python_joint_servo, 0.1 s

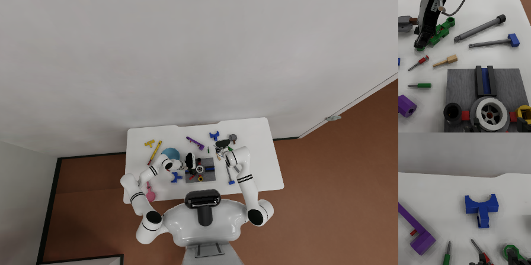R joints 103 97 -52 90 -8 -27 17, 436 -170 96, 51 8 -86, 15 -99 0, 35. L joints -45 -89 136 86 -82 -54 42, 291 27 117, -1 -50 -87, -100 1 0, 57. Camera 74 11 1396, 36 -2 -93, -10 -100 -1
right.servo_j([1.800, 1.697, -0.907, 1.568, -0.133, -0.477, 0.292])
right.gripper.move(0.035)
left.servo_j([-0.783, -1.554, 2.376, 1.502, -1.428, -0.944, 0.732])
left.gripper.move(0.057)

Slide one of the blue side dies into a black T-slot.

right.servo_j([1.765, 1.716, -0.904, 1.446, -0.145, -0.392, 0.297])
right.gripper.move(0.036)
left.gripper.move(0.058)
